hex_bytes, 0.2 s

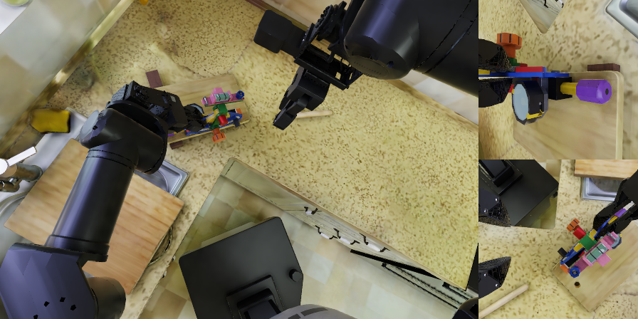R 170 523 213, -12 99 -7, 39 11 91, 42. L -9 673 244, 56 81 19, -35 3 93, 6. Camera 799, 14 97 19, 99 -14 0

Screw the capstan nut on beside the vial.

80080080080080080087580A81280480280F7F8FFF
